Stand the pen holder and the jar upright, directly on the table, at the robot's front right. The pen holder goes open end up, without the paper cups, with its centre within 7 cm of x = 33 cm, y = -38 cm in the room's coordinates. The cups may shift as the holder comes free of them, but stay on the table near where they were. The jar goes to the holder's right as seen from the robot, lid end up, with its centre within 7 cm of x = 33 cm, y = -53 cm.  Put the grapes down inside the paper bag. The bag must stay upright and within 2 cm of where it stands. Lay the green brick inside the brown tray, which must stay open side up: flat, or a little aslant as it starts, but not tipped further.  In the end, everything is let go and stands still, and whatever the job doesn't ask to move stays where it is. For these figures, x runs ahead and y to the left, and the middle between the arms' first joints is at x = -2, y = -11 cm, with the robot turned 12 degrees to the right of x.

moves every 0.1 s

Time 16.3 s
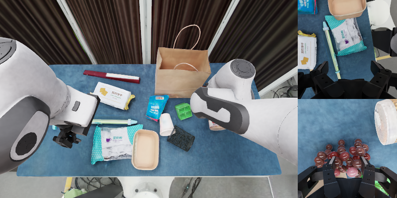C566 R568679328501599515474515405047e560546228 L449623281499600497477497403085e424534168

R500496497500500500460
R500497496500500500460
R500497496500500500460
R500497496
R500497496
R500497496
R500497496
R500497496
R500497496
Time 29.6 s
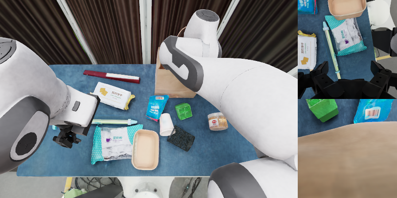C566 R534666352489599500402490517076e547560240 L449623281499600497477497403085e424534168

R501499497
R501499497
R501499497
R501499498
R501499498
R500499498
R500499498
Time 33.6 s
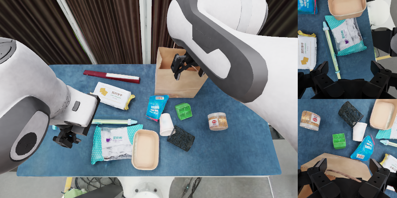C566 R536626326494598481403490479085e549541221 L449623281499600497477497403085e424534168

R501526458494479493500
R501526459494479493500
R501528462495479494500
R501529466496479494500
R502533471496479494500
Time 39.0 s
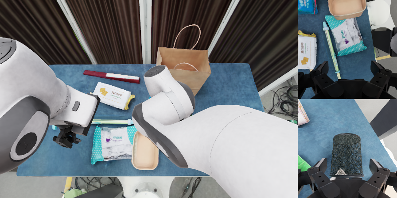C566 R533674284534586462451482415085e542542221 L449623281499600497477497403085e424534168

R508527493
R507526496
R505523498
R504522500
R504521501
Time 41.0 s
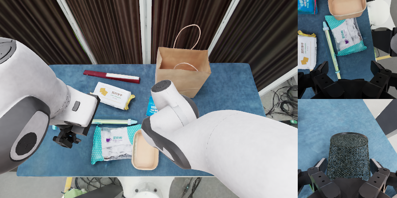C566 R538686280533587463451482415083e542545225 L449623281499600497477497403085e424534168

R498498503500500500460
R498498501500500500460
R498498501500500500460
R498498501500500500460
R498498501
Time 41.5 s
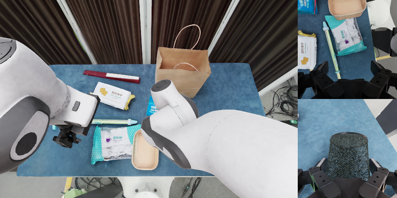C566 R537686281533587463451483415081e542545225 L449623281499600497477497403085e424534168

R499498501
hold
hold
hold
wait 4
R502499498
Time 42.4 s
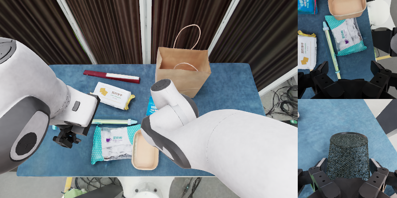C566 R537686281533587463451483415081e542545225 L449623281499600497477497403085e424534168

R505499497
R511497495
R517495492
R522487489501500501490
R525478486502499503490
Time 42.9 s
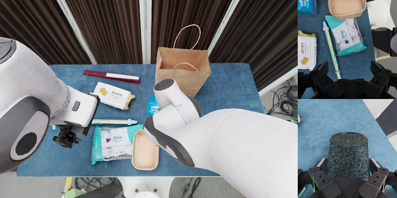C566 R541686281533587462449483416081e544544224 L449623281499600497477497403085e424534168

R524470485505499508490
R521465486509499512490
R517469488513500518490
R512475487516501523490
R509482486517501525490
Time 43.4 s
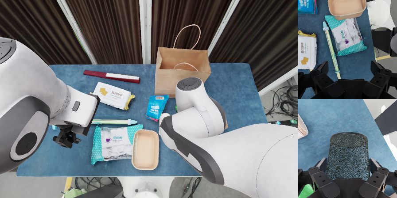C566 R547678281519594472451484414081e550537213 L449623281499600497477497403085e424534168

R509486486518502525490
R509489486518502525490
R510490488519502525490
R511491489520502524490
R513492491520502522490
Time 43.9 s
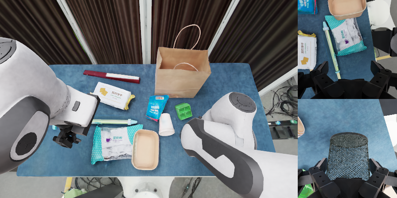C566 R549677279485598491453485413081e554532203 L449623281499600497477497403085e424534168

R514492491520502521490
R515493492520502520490
R516493493520503520490
R517493493519503520490
R517493493519503520490
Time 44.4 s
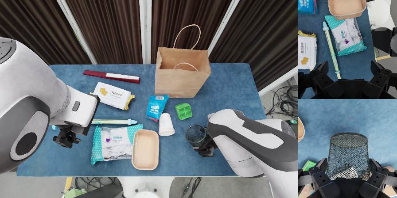C566 R553676279457589513454491412081e557531200 L449623281499600497477497403085e424534168

R516493493518503521490
R515494494518504521490
R515497495518504521490
R515501495518504521490
R515505496517504521490
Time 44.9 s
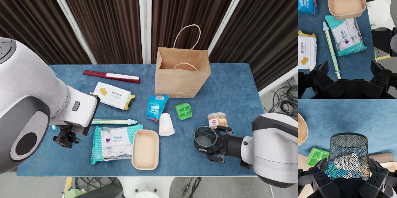C566 R556673278434568532453496412081e563532202 L449623281499600497477497403085e424534168

R514512497515504518490
R513518500512504515490
R511521503509504509490
R508522504507503506490
R506520505505503502490
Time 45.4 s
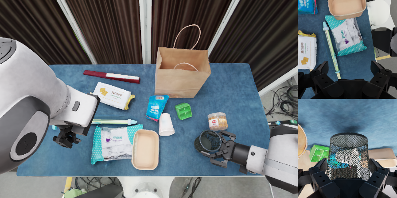C566 R559677277424552540452498412081e571537211 L449623281499600497477497403085e424534168

R505517504504503501490
R505512504503503500490
R505510503503503499490
R505511502503503499490
R505512502503503499490
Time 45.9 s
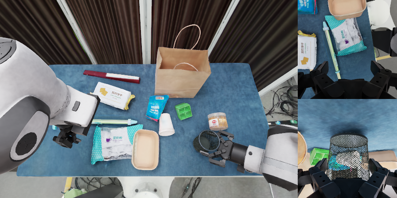C566 R559680277424550541452497413081e573540215 L449623281499600497477497403085e424534168

R505513501503503499490
R505512501503502499490
R505509501503502499490
R505507501503503499490
R505505501503503499490
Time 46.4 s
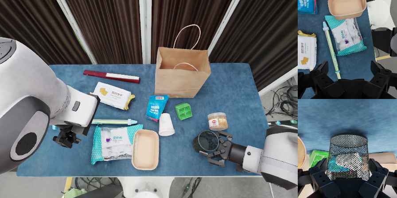C566 R559682277424550540452497412081e573541217 L449623281499600497477497403085e424534168

R505504501503503498490
R505504501503503498490
R505504499502502499514
R503504498
R502503497
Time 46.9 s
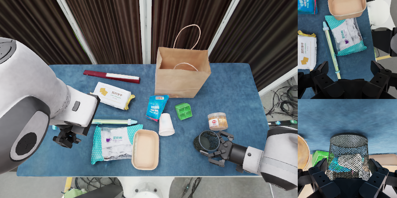C566 R560683278425550543450500413082e574541217 L449623281499600497477497403085e424534168

R500501498
hold
R498499499
R498499499
R498499499
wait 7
R503499498
R506499497
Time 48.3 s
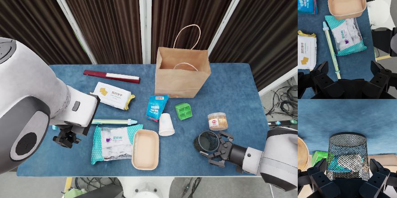C566 R560683277425550543450500413085e574542218 L449623281499600497477497403085e424534168

R515499492
R522498487
R528493482496500499500
R531488479493500498500
R529477481487502497500
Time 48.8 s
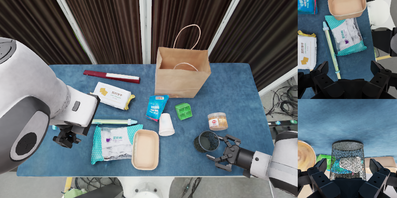C566 R567684274426552543449499414085e575542217 L449623281499600497477497403085e424534168

R525465486482504496500
R521460495478506494500
R518458502476506491500
R515465513475506490500
R515473522474506490500
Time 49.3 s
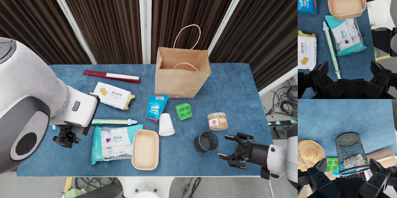C566 R575672273431566531443478421085e570534205 L449623281499600497477497403085e424534168

R517483531474506490500
R521490538474506490500
R524495543473507489500
R525498545473507489500
R526502547472506489500
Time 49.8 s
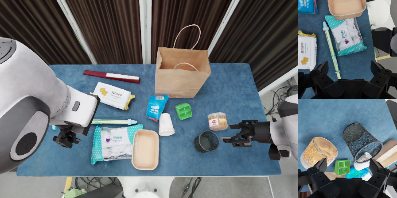C566 R579666284439578516434462435085e567533204 L449623281499600497477497403085e424534168

R526504547472506490500
R527505548471506491500
R528505548471506491500
R530504548471506490500
R531503549471506490500
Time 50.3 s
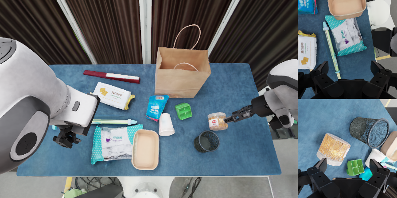C566 R584663300446584491426448457085e568542220 L449623281499600497477497403085e424534168

R530503547472506489500
R530503544473506489500
R526509536473506488500
R522513528473506488500
R517518516476505489500
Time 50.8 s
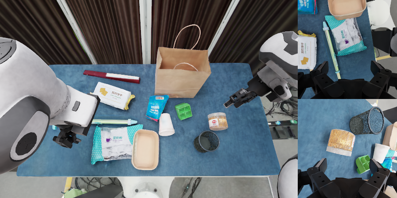C566 R587663311450581470421443478085e570556236 L449623281499600497477497403085e424534168

R514520508479504489500
R512518502484503490500
R512514499487502491500
R512509499490502492500
R512506498491502492500
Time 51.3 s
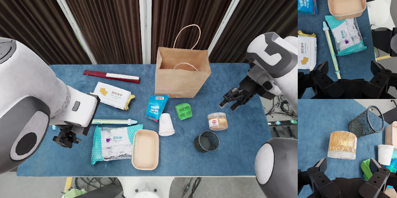C566 R586669311452576457418444492085e570567243 L449623281499600497477497403085e424534168

R512505499492502492500
R512506498492501492500
R512507499493501492500
R512507499493501492500
R513506500494501493500
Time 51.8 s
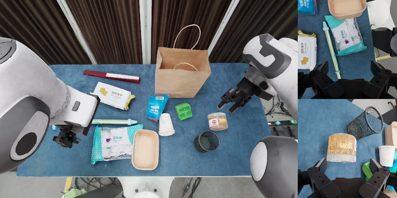C566 R585671309453574452416445497085e570569245 L449623281499600497477497403085e424534168

R514504501495500493500
R515502502497500494500
R515501503497500494500
R515500503497500494500
R514500503497500494500
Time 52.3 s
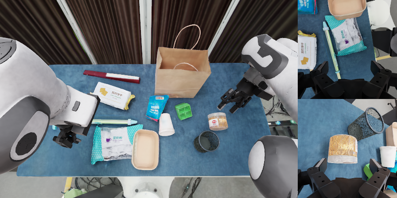C566 R585672309454574451416446498085e570570245 L449623281499600497477497403085e424534168

R512501503498500495500
R508502503499501497500
R504502501
R502501500
hold
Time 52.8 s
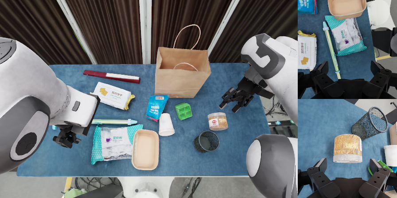C566 R588673310457575450413450499085e570572246 L449623281499600497477497403085e424534168

hold
R500498500
R499498500
R498498500
R498499500
R498499500
R498499500
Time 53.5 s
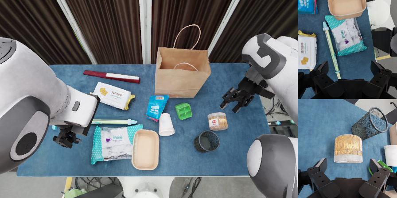C566 R589672310457575450413450500085e571572246 L449623281499600497477497403085e424534168

R498499500
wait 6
R498502497
R496505495
R492513490
R489521485
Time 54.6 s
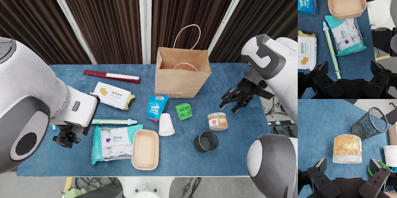C566 R588673310456574449414449500085e571572246 L449623281499600497477497403085e424534168

R488524483
R487524482
R488519483
R488515485
R490511488
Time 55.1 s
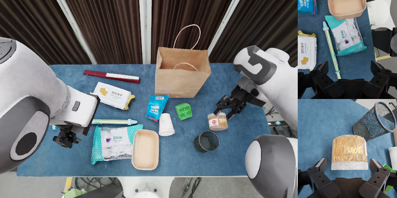C566 R584681305456574449414450501085e569571246 L449623281499600497477497403085e424534168

R491509489
R493508491
R493508491
R494508492
R494508492
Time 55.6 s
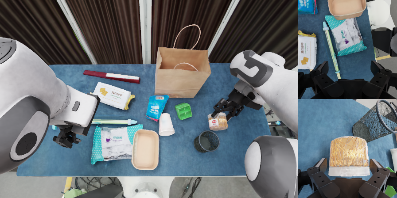C566 R582684302456574449413450502085e568570246 L449623281499600497477497403085e424534168

R494508493
R494508493
R495506494
R496504495
R496502497503500500500
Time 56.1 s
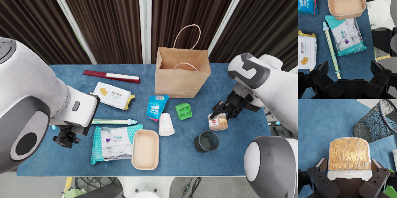C566 R581686301457574448413450502085e568570246 L449623281499600497477497403085e424534168

R497501497503500500500
R497501498503500500500
R497500497
R498500498
hold
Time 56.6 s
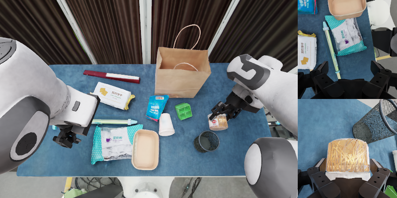C566 R580686300457575450413450500085e567568245 L449623281499600497477497403085e424534168

R500500500501500500460
R501501501500500500460
R501501501500500500460
R500502501499500501460
R500502501499500501460
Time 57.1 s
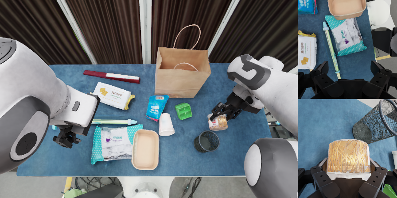C566 R580686300457575451413450500075e566567244 L449623281499600497477497403085e424534168

R500502502500500500460
R500502502
R500502502
R500502502
R500502502
R501502502
R500502502
R501501502
R501501502
R501501502
R501500502
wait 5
R500495499
R500490499
R501482497503499502490
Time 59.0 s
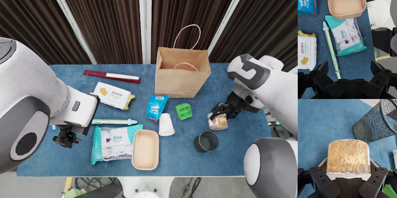C566 R581686301457576451413450499074e566567244 L449623281499600497477497403085e424534168

R503474495506498503490
R505472490513496504490
R507471485519496506490
R507475478523495507490
R506478471525495508490
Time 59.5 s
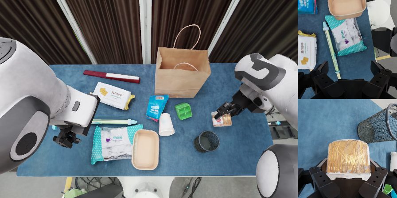C566 R585682302456582462416448484074e567560239 L449623281499600497477497403085e424534168

R505481468526495509490
R503484468527495509490
R501486468527494509490
R500487470527494508490
R499488471527494508490
